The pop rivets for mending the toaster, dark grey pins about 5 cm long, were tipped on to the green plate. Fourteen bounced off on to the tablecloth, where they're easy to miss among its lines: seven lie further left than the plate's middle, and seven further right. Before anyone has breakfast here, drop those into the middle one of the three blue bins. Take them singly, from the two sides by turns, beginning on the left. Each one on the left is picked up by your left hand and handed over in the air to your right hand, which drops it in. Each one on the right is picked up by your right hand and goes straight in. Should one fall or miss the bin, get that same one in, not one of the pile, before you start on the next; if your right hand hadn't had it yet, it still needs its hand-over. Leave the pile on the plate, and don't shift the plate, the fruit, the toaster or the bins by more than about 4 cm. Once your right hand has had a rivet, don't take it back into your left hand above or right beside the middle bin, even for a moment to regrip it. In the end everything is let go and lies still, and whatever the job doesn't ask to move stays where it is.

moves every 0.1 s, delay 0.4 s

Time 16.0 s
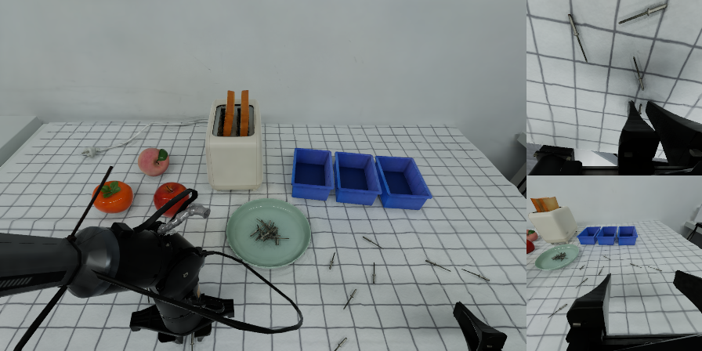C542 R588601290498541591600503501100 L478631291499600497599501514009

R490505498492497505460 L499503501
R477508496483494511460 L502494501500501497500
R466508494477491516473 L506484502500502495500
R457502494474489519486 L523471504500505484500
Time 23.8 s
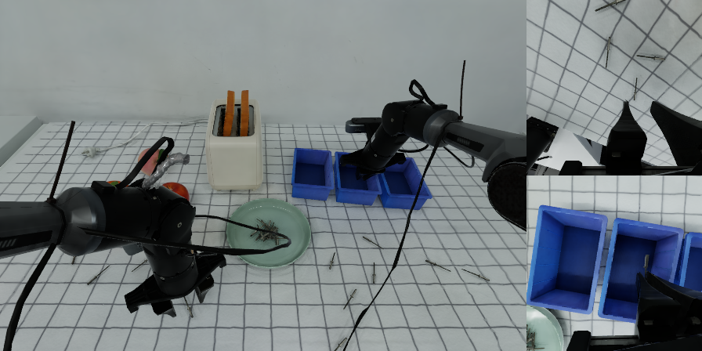C542 R568621380498595532600500507019 L476622300500600498586501552038

R532450451498481495518
R542459441496479494518
R549477434494478493509
R551489431492478492500
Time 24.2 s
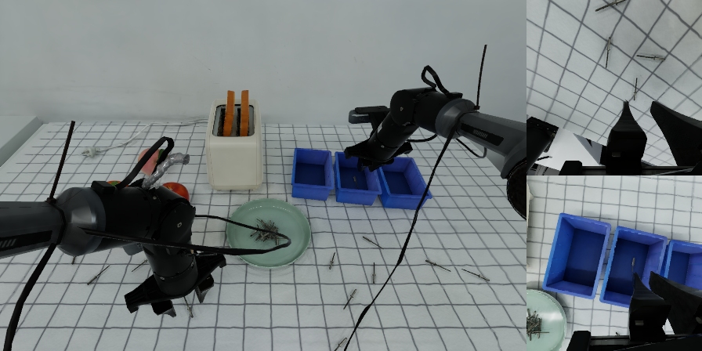C542 R570608376497593536598496518019 L476622300500600498586501552038

R552499430490478492500
R552505430489478492500
R551514430488478492500
R550521431486478493500
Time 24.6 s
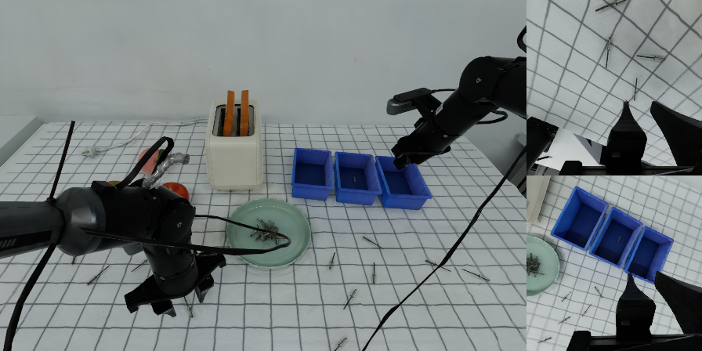C542 R586594357496594533590489542037 L476622300500600498586501552038

R545537437485478494500
R541549442483478495500
R529559456484479496500
R520562470485481497500
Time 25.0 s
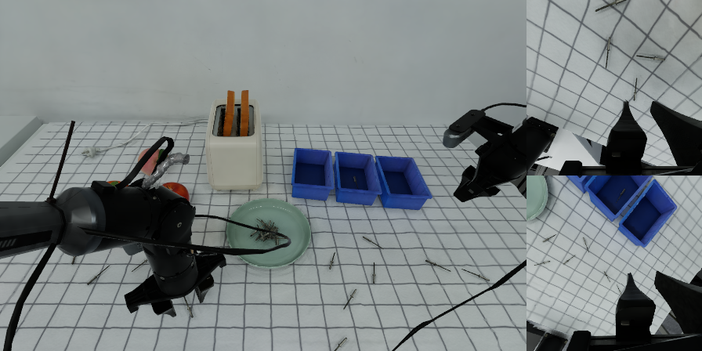C542 R604595335500598521576486564037 L476622300500600498586501552038

R511553484488486499500
R505541490491491500500
R502524494494496501500
R500514495496499501500
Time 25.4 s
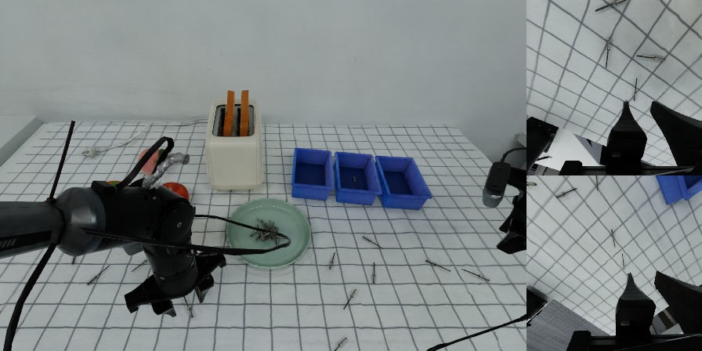C542 R615611320501600505557495582037 L476622300500600498586501552038

R499510494497500501500
R499508495497500501500
R499508495497500502500
R498508494497500502500
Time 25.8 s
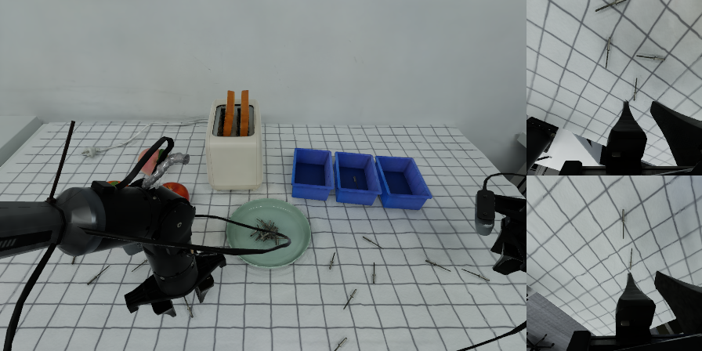C542 R616619318502600500550499587037 L476622300500600498586501552038

R499507495
R499504496
R500502498
hold
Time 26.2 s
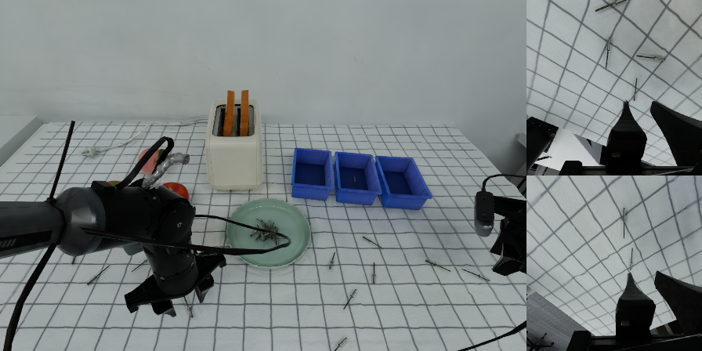C542 R616620318502600499549500587037 L476622300500600498586501552038

hold
hold
hold
R499506499500501500484
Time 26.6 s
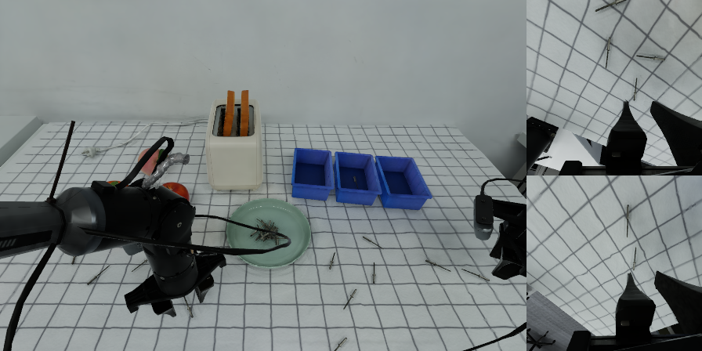C542 R616621317501600498550501587037 L476622300500600498586501552038

R499512497500501500484
R500520496500501500493
R500524496
R501521498
R500516499
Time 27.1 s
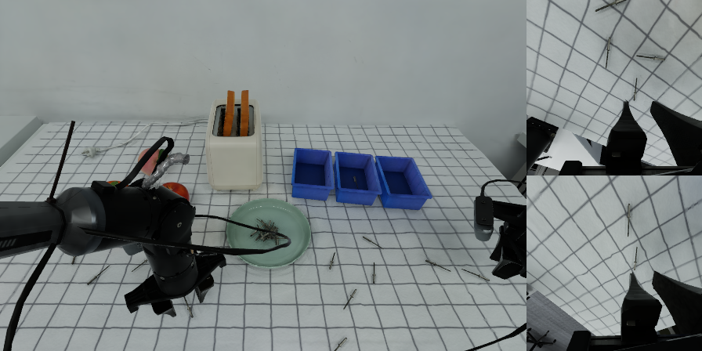C542 R616622316501600497550502587023 L476622300500600498586501552038

R500511501
R500509501
R500506501
R500503501
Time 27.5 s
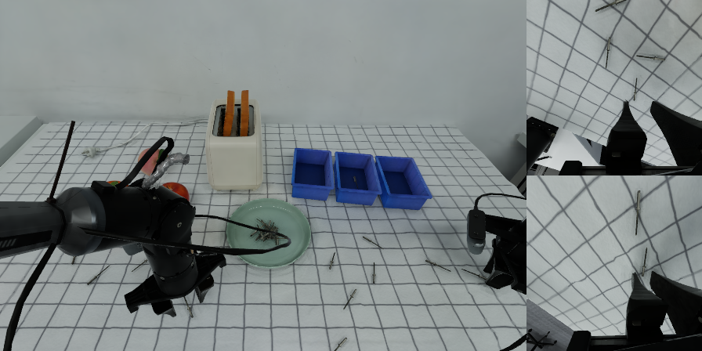C542 R616629315501600497550502586022 L476622300500600498586501552038

R500503501
R500503501
R500503501
R500503501
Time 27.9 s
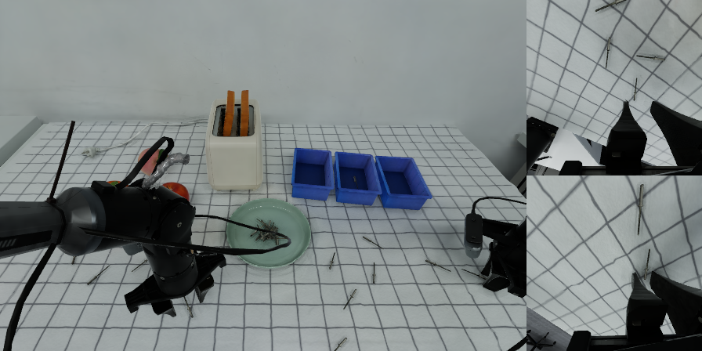C542 R616631315501600497550502587022 L476622300500600498586501552038

R500503501
R500503501
R500504501501501500478
R500504501501501500478
R499504498500501500492
R497503497
R495492499499503502500
R492481502499504502500
R478468520503513504499
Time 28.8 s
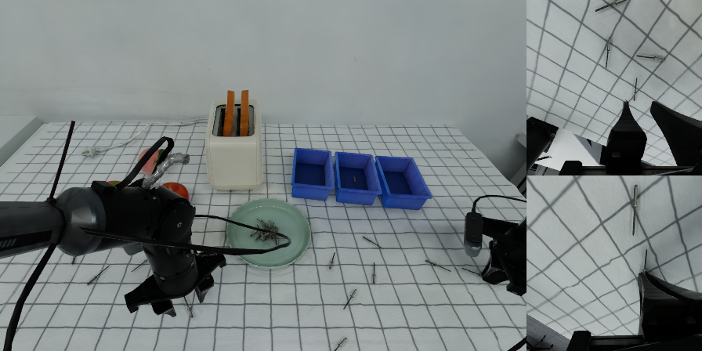C542 R617631316502600499550499587002 L476622300500600498586501552038

R467454540507520504499
R455454556511526505499
R449459562511528506499
R445467564511529507499
R444473565511529507499
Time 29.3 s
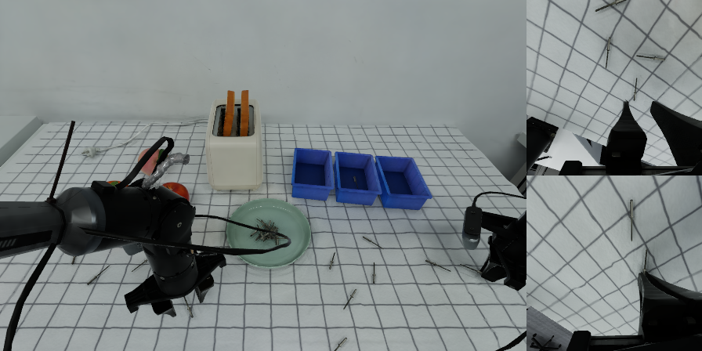C542 R612625321499600500559501581002 L476622300500600498586501552038

R444479565510529507499
R445482566510529507499
R446487566510529507499
R448492567511529506499
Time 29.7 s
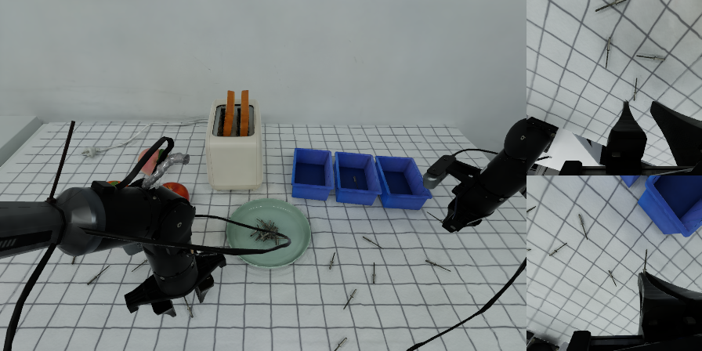C542 R596615342496599513581496558002 L476622300500600498586501552038

R456504561510526505499
R464514556510522504499
R478516539508514502499
R489513526506509501499
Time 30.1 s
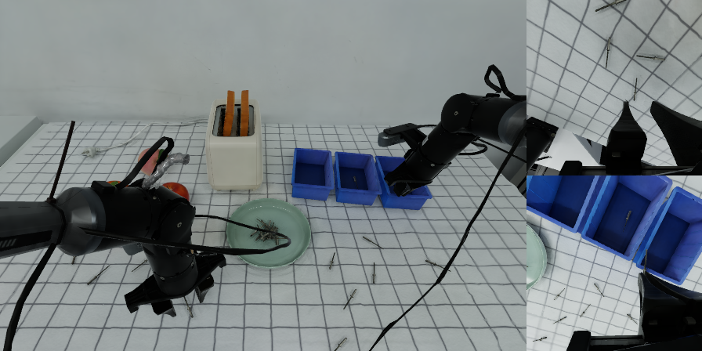C542 R577613363495597523596498529002 L476622300500600498586501552038

R496503515505504500499
R497494511504502500499
R497489509504500500499
R498488508504500500499
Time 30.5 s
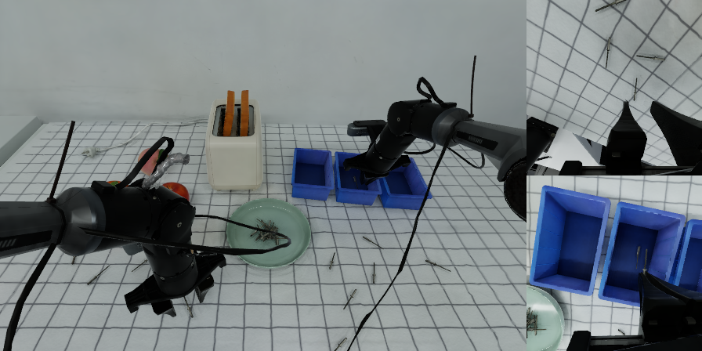C542 R568622376497596529600500509002 L476622300500600498586501552038

R498489506504499499499
R497490506503499499499
R498491505503500500499
R498492504
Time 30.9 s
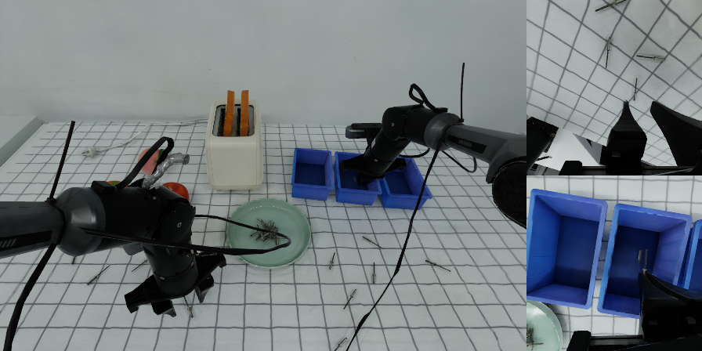C542 R568623377498595530600500508002 L476622300500600498586501552038

R499496501
R499496501
R499497501
R500497501
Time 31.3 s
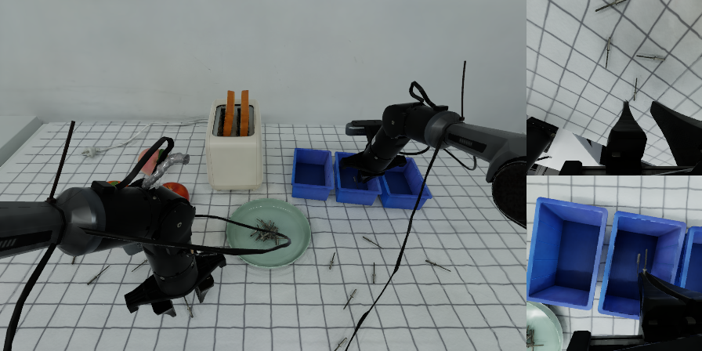C542 R568622378498595531600500508002 L476622300500600498586501552038

R500497501
R500498501
hold
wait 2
R500499500500500500519 L497504505500500500484
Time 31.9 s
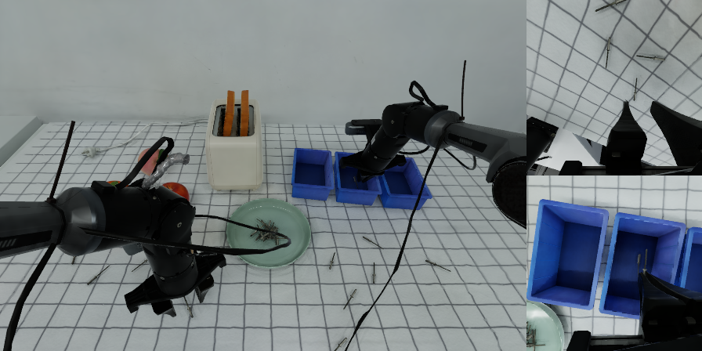C542 R568621378498595532600500508002 L476622300500600498586501552038

R500499500500500500519 L494508511500499500484
R499489494500500501512 L491515517501498500492
R499480488499500502500 L489519522501498499500
R492470466496500509500 L492517519
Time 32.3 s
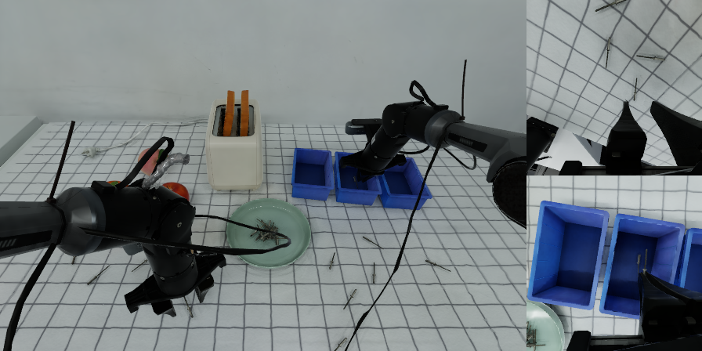C542 R568621379498595532600500508007 L475623300499600498585502552030

R486468445492500515500 L495514514501499499500
R479474428489500520519 L499510509
R477480422489501523519 L501509507
R475488419489501523508 L501505505501500499478
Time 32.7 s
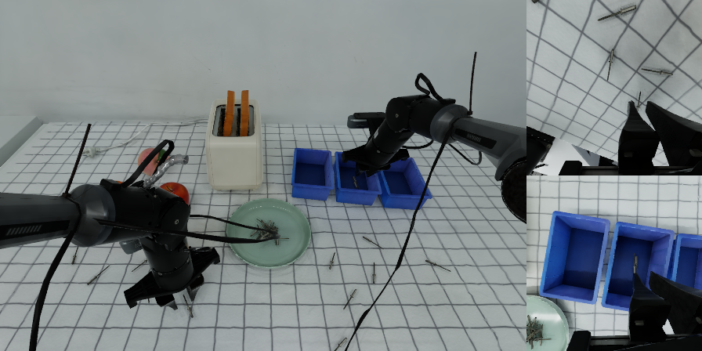C542 R567613377496594535600502507019 L471629305499600497584502554023

R474492418489501524500 L501504503501500500478
R473494419490501524500 L500503501500500500493
R473495420491501524500 L500503499
R472495421491501524500 L504493498499502498500
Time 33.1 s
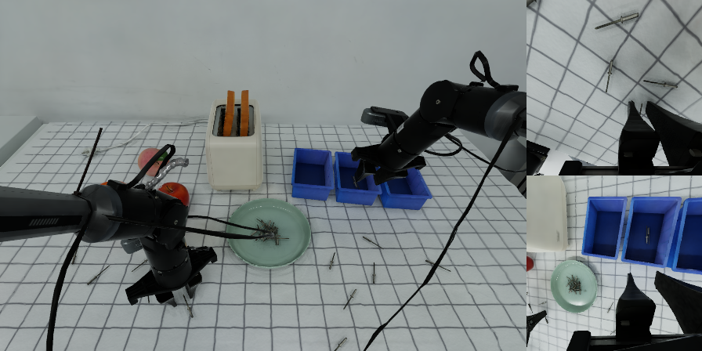C542 R560603353474593526597525505037 L471631308500600499584501554008

R472495422491501524500 L509482497500504495500
R470496422491501524500 L528469495502511484500
R467496421491501524500 L547457495505516474500
R465500428491500523500 L563456494507520467500
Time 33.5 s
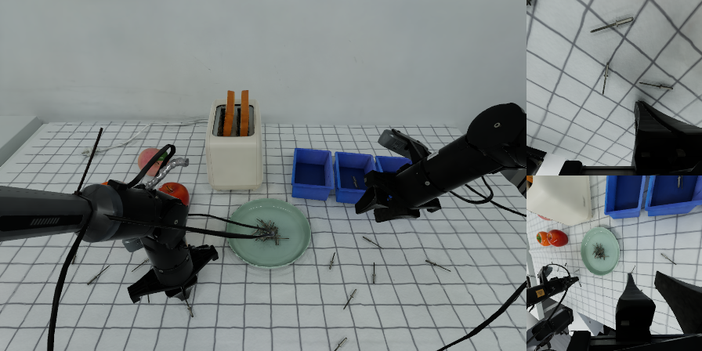C542 R552599326451585519587549500037 L471631308500600499584500554001

R463503436491500521500 L571459493508522465500
R469506457493499516500 L575463493509523464500
R476508475495500511500 L578466492510524463500
R487506490497501506500 L579467493511523463500
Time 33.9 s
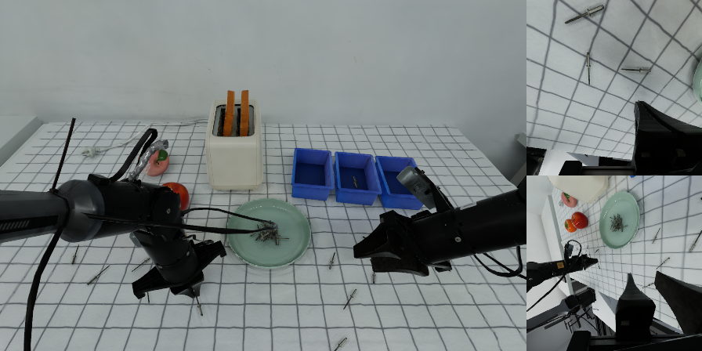C542 R543597302432572515572569494037 L482622306522598500589480541001

R494504496498501503500 L579470492510523463500
R497504496497500502500 L572473493509521466500
R498505495497499501500 L566473494508519468500
R498505495497499501500 L551476493506515475500
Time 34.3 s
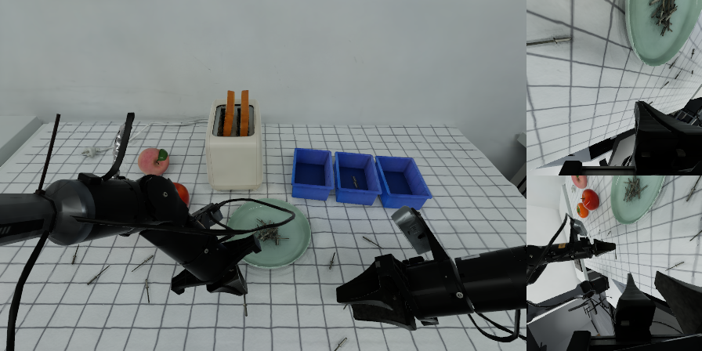C542 R535598291423563512562578490037 L506613303558581496581443516001

R498505495497499501500 L537479494505511482500
R499504496 L522483495503507489500
R499503497 L514485497502504493500
R499502497 L509487497501503495500
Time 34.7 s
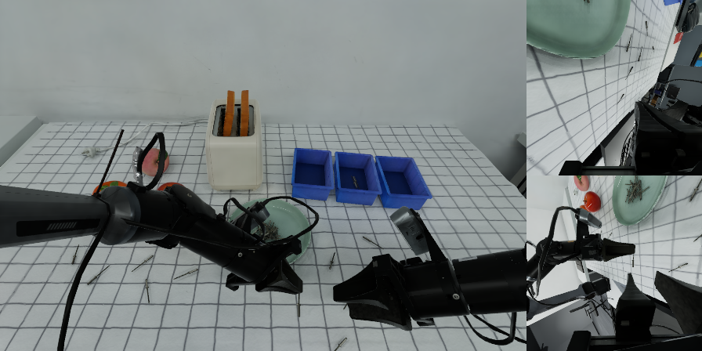C542 R535598291423562513562578490037 L526609301579560488560420497001

R499501498 L508488497501502495500
L507488497501502495500
L507489497501502496500
L506490497501502497500
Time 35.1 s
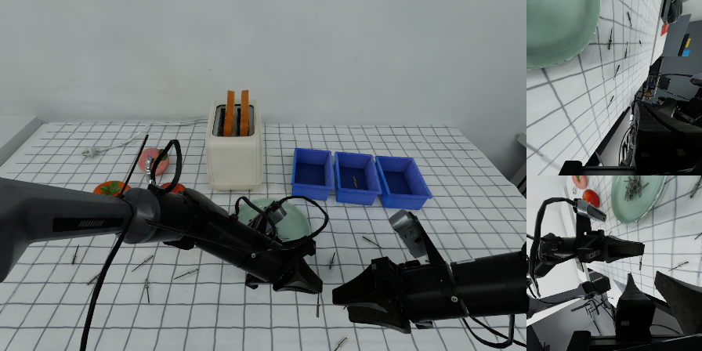C542 R534599291423562511561578489037 L529608301582555486555417493001

L504493499
L502495500
L500497500
L500498500
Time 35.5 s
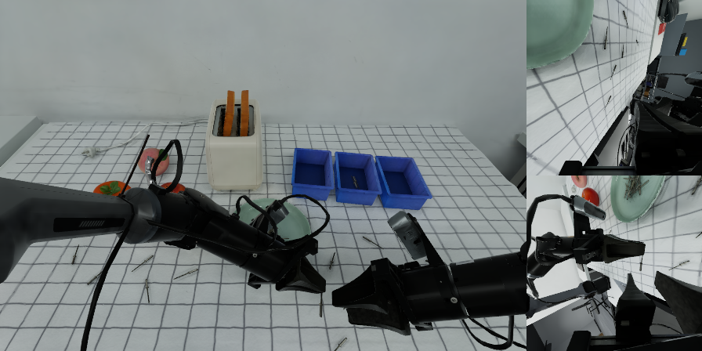C542 R534599290422562511561578489037 L531606300583553485553415492001

hold
hold
hold
hold
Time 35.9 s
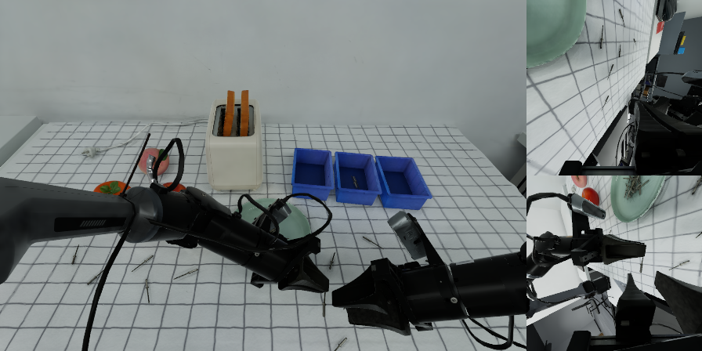C542 R534599290422562511561578489037 L531605300584552485552415491001

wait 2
R493507500500500500490
R486514500500500500490
R483518502501501500487
R483518505501502499492
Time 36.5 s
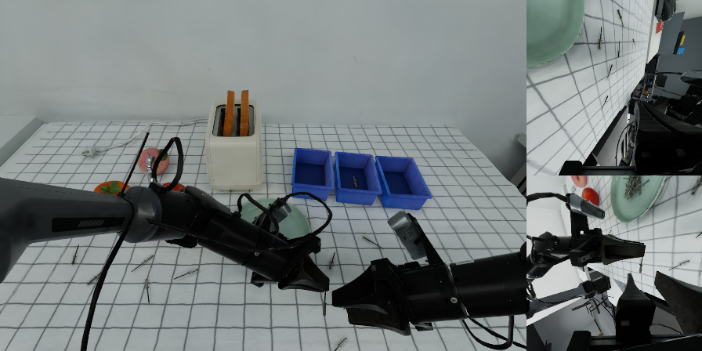C542 R534599290422562511561578489037 L531605300584552485551415491001

R488513505501502499494
R493509504
R498505503501502499481
R500503502501501499482
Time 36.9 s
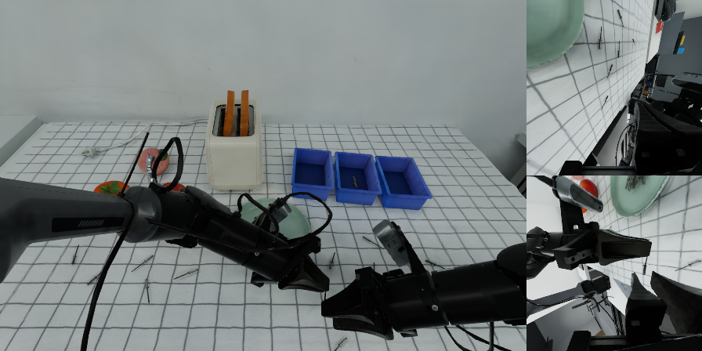C542 R529604289422562509561579489021 L531605300584552485551415491000

R501502502
R500500502
hold
hold
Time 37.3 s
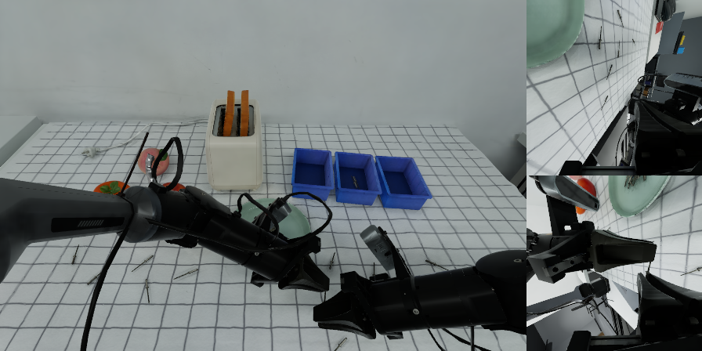C542 R527606290422562510561578488003 L531605300584552485551415490000

L499500500499500500520
L499500500499500500520
R511497505502500498498 L488499502501502500512
R521494509501501497498 L477498504504503499500
R536491529503500490498 L458500509513510506500
R545488546506498485498 L444504511520517512500
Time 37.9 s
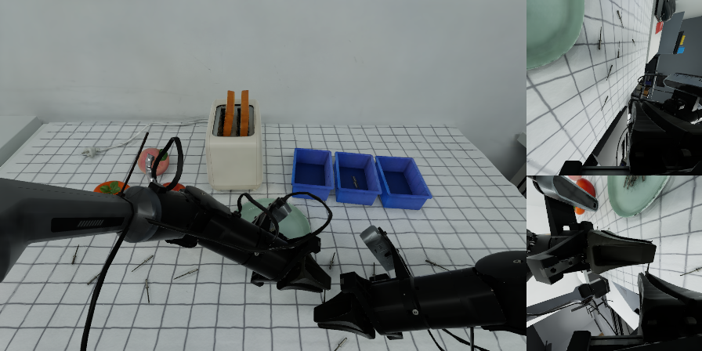C542 R527606290422562510561578489002 L531605300584552485551415491019

R546490562507498480498 L436509513524522519518
R544497568506498477498 L435511515525524522518
R540500573506499476498 L435512517525523525509
R538502576506500476498 L435514518524522527500
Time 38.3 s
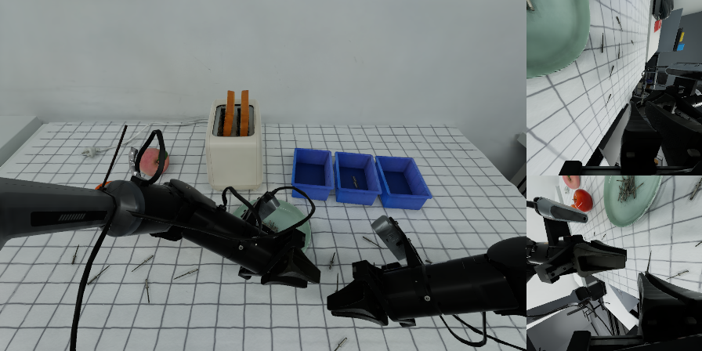C542 R536604299428568513568573492002 L521604302581557483553418479020

R536503577506500476498 L435515519522522528500
R536503578506501476498 L435516520521522529500
R536504578507501476498 L435518521519522530500
R537505579507501476498 L435520521517523531500
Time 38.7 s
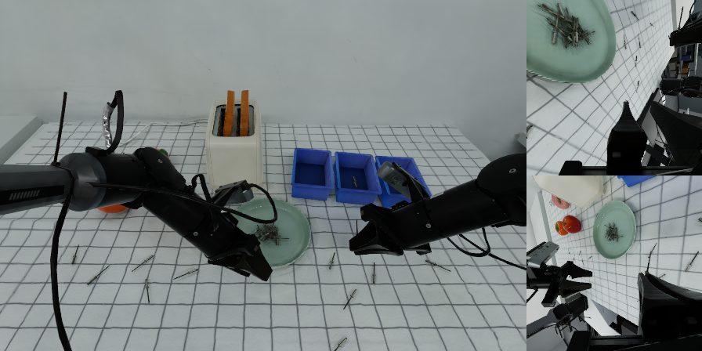C542 R548603324447583518584554501002 L501608306559579483561443445038

R537510579507501476498 L443523521514521528500
R536514578508501476498 L450525521513520526500
R532523567507502478498 L466525517509515519500
R527529557506502481498 L479523511505511514500
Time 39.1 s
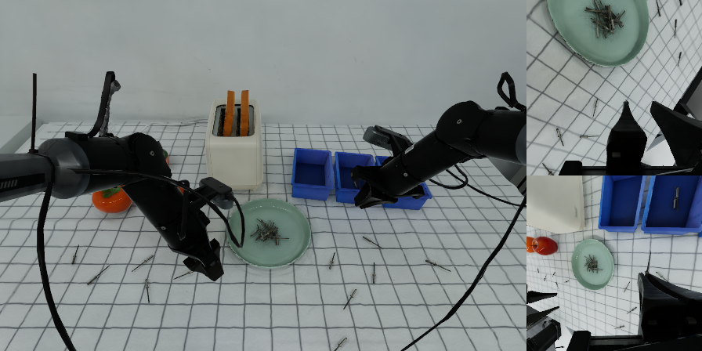C542 R557606350469592524595530506002 L481614310527596488556475421038

R519526537504502487498 L490516506502507508500
R511520523503501492498 L495510504502504504500
R505507513503501497498 L496507503501502502500
R503497510504502499498 L497506503
